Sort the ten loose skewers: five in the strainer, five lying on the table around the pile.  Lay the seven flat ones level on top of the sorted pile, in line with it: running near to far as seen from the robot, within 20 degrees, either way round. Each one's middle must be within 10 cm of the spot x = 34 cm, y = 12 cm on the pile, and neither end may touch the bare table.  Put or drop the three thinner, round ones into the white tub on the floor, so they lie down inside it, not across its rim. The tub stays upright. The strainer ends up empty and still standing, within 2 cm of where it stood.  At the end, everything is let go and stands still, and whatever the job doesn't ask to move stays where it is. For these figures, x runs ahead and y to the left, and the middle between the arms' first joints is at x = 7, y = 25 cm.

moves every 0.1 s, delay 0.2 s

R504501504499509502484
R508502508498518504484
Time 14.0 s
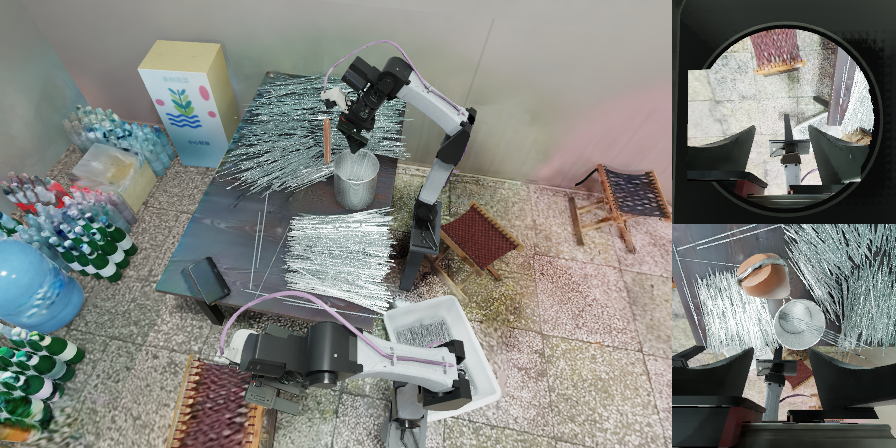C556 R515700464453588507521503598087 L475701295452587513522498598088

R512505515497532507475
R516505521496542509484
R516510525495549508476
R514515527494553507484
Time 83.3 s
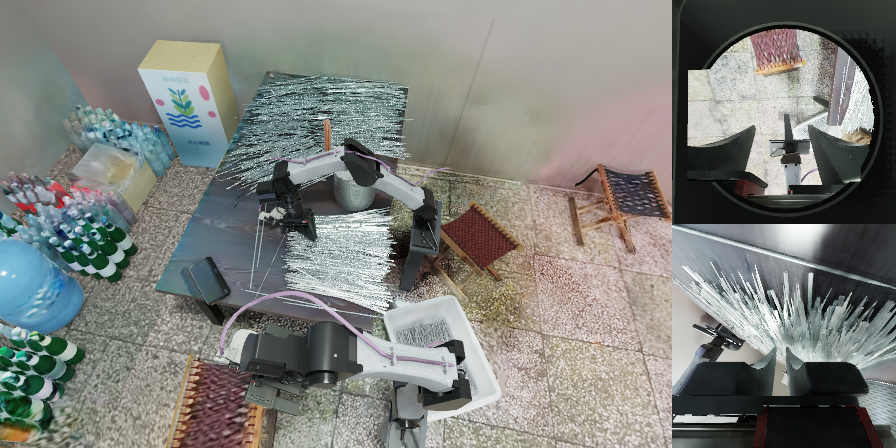C556 R481768420517587453525542587015 L475701295452587513522498598087

R464492481502456535506
R464493483502455536506
R465490484501455536500
R464486483501454536500
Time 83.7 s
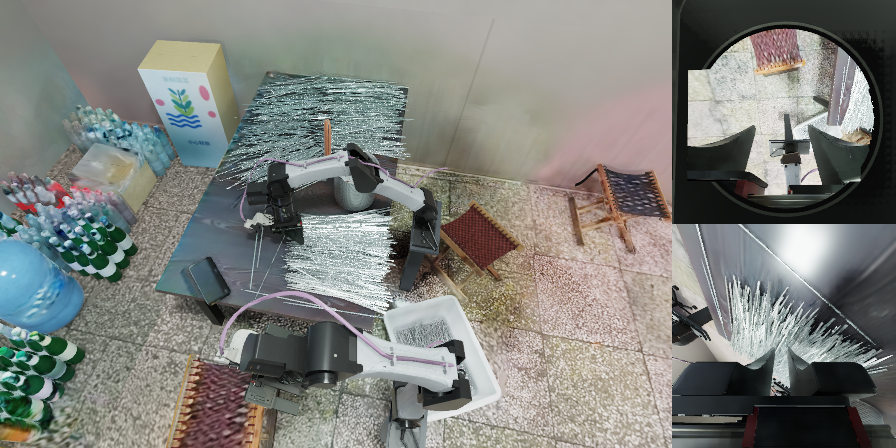C556 R471765414505589456476544586021 L475701295452587513522498598087

R463483481500454536500
R462486479500456535500
R463489477500457534500
R469499479500466527500
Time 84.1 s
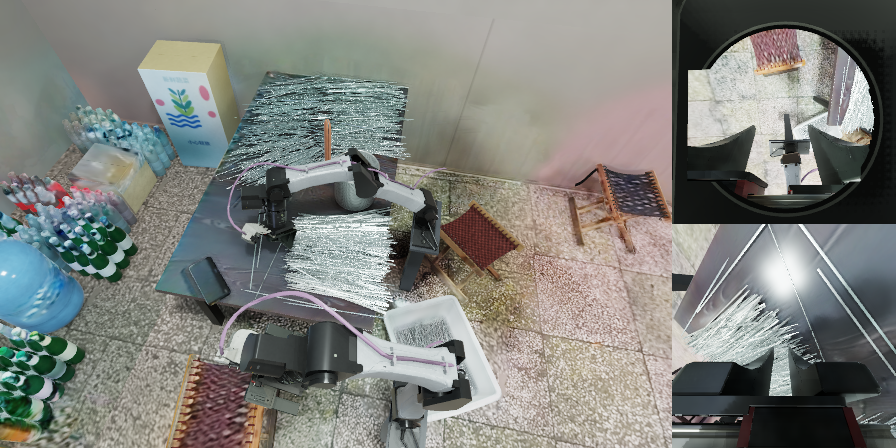C556 R461762408494589455429528564022 L475701295452587513522498598087

R475507482500475520500
R485506488500485512500
R493502492500491506500
R498498494500495503500
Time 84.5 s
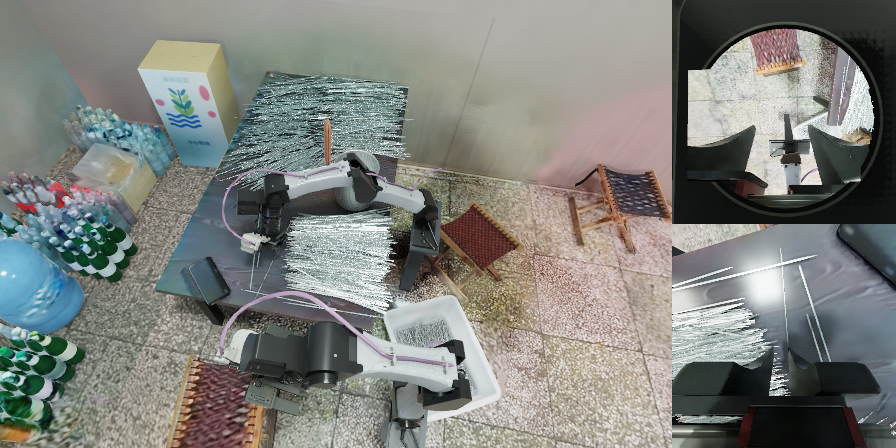C556 R451764404486586451407506537022 L475701295452587513522498598087

R499497494499497502500
R499496494
R499496494
R499496494
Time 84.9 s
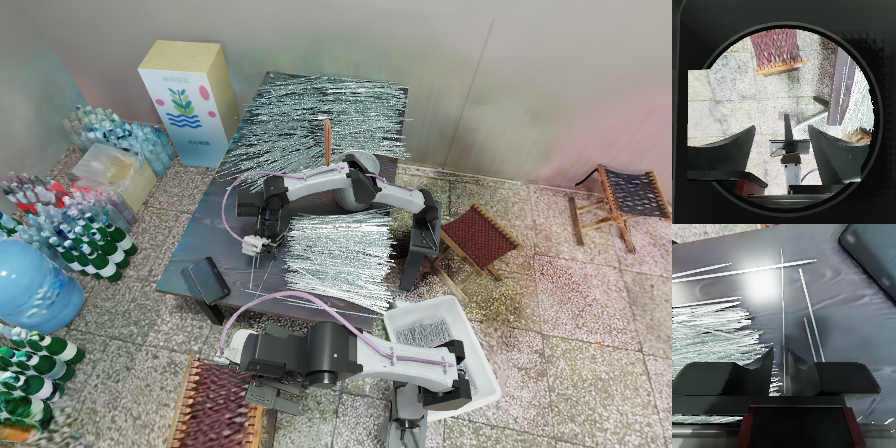C556 R450765403486586451406503533022 L475701295452587513522498598087

R499497495
R498497498
R498497500
R497497501
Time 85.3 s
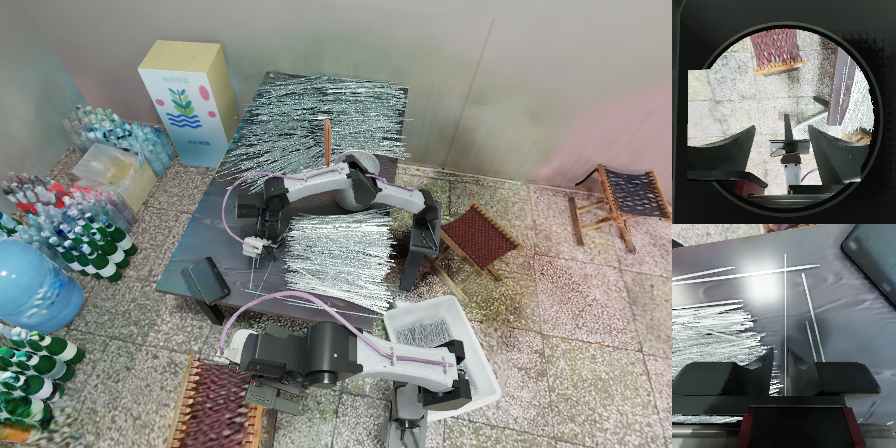C556 R451765402486586450405503532022 L475701295452587513522498598087

R498497501
R498498501
hold
hold
R498493495502507499500
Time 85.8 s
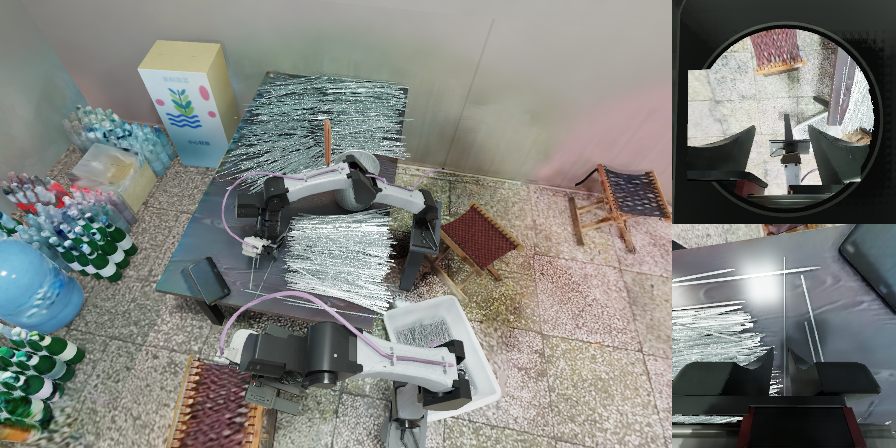C556 R450764402486586450405503531022 L475701295452587513522498598087

R496486490504513498500
R495489482506527497500
R496497475508539495500
R499504472508549494500
R499504473507555496500
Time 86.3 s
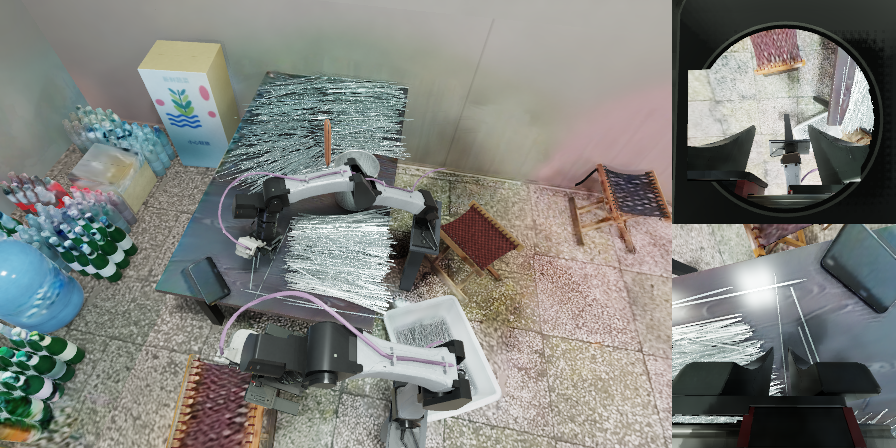C556 R447760397478586454410500543022 L475701295452587513522498598087

R498504476505559499500
R499503480503561502500
R499502483501562506500
R500501486500563508500
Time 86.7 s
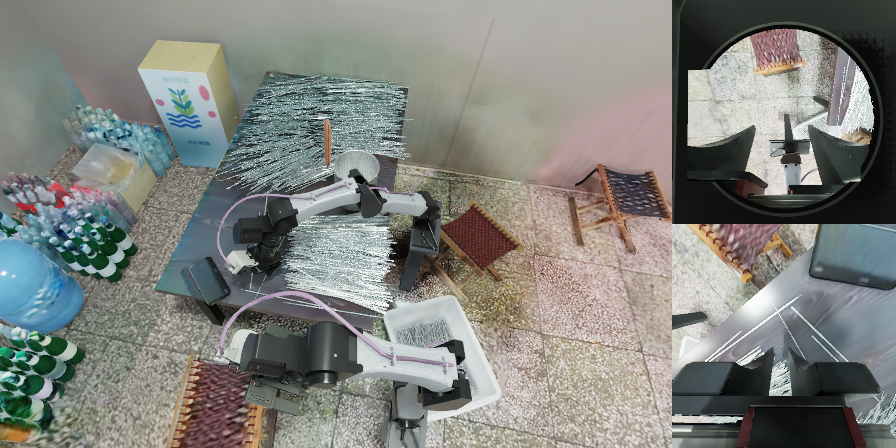C556 R448760382462588471438499578022 L475701295452587513522498598087

R503504490498560510500
R500505492497557514500
R499512500498544513500
R499519508500533510500
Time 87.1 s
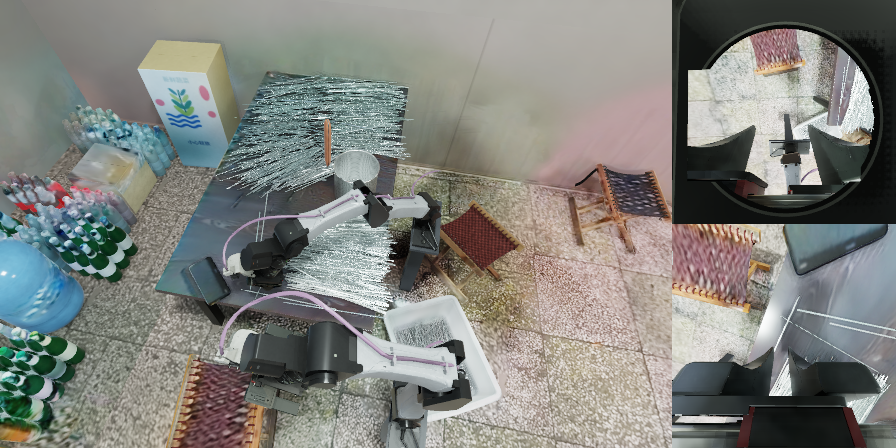C556 R449759372446584493486499599022 L475701295452587513522498598087

R502516515502522505500
R499500517502515504500
R497492515502510504500
R498491513503507504500
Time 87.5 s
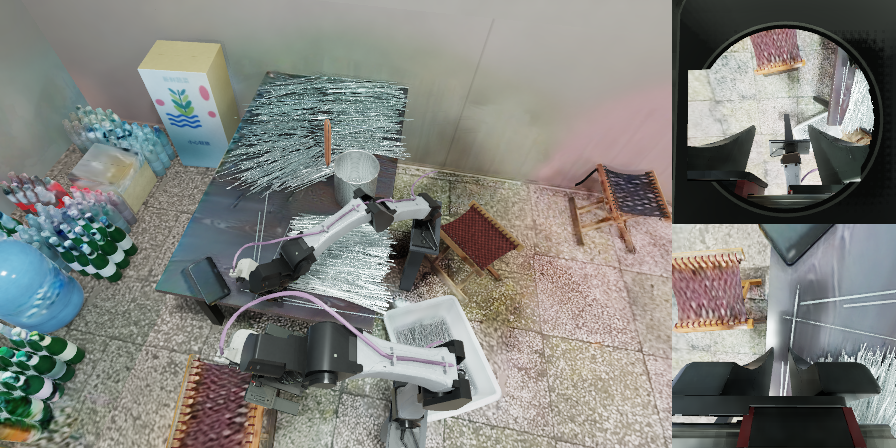C556 R450766368441580507513502599022 L475701295452587513522498598087

R498491513503506503500
R499491512503505503500
R499491510503504503500
R499490508502503502500
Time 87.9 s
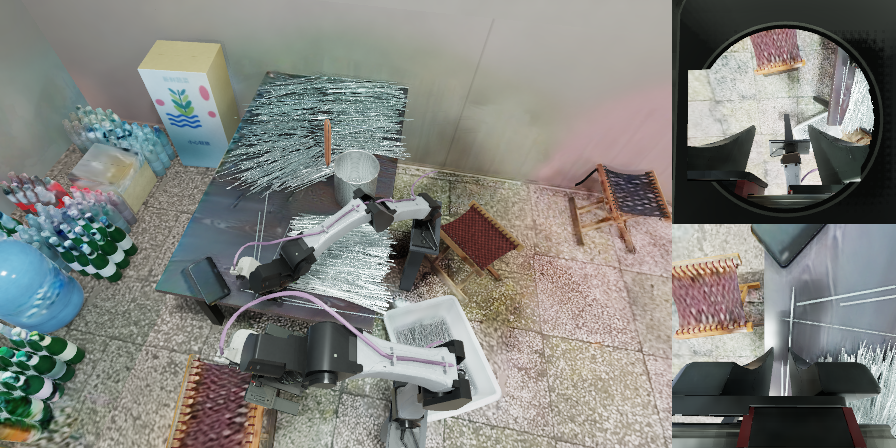C556 R449766369440579509517501598022 L475701295452587513522498598087

R498487504500502503500
R498487502
R499491501
R499498501
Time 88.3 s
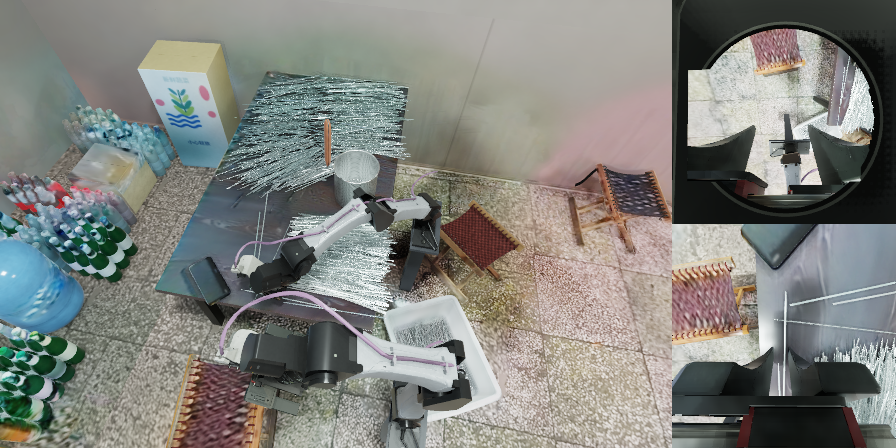C556 R449766371439578513520499598022 L475701295452587513522498598087

R500504501
R500505501
R500505500
R501504499
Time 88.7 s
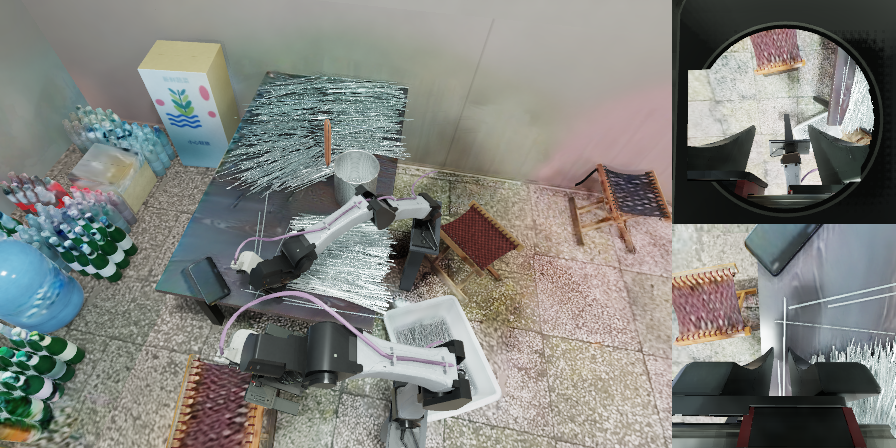C556 R449763372438577513521500598022 L475701295452587513522498598087

R501504499
R501504499
R500502498
R500502498
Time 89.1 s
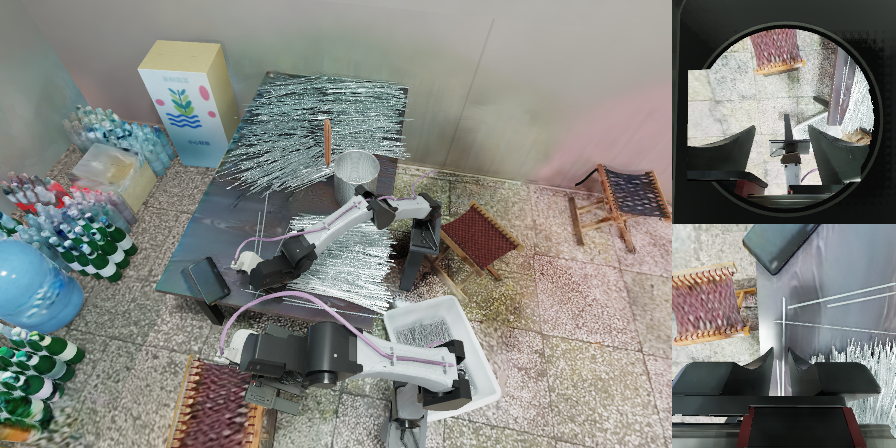C556 R449764372438577513521500598022 L475701295452587513522498598087

R500502498
R498507501
R497512503500501499500
R497518505
R498523506
R500530504
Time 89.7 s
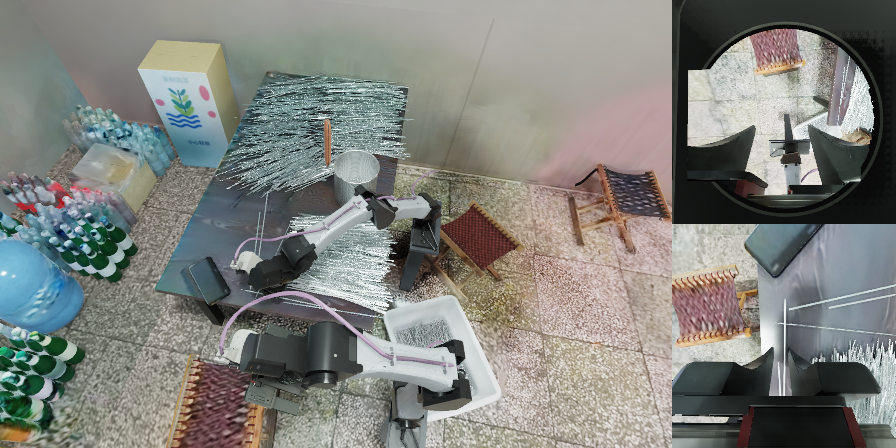C556 R448764372437577513521501598022 L475701295452587513522498598087

R503534504502500497500
R503531502502500497500
R504528502502500496500
R503524501501500497500
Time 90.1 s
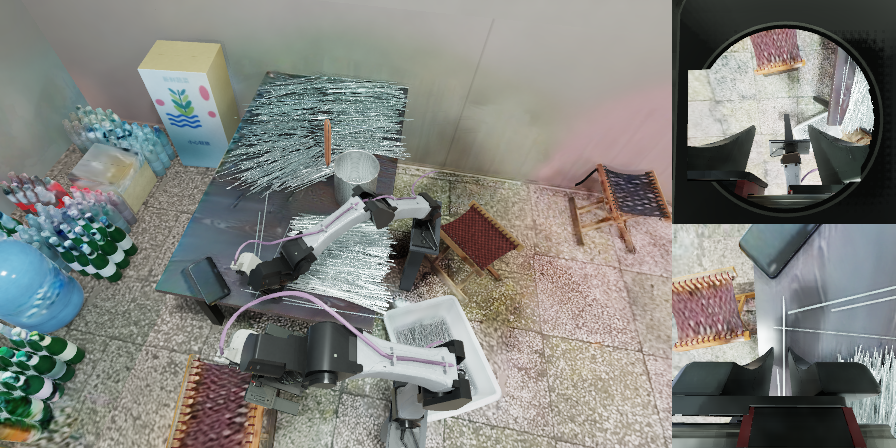C556 R447768373436576513522502597022 L475701295452587513522498598087

R503526502502500497500
R505526503502500496500
R504521502502500496500
R504520502502500496500
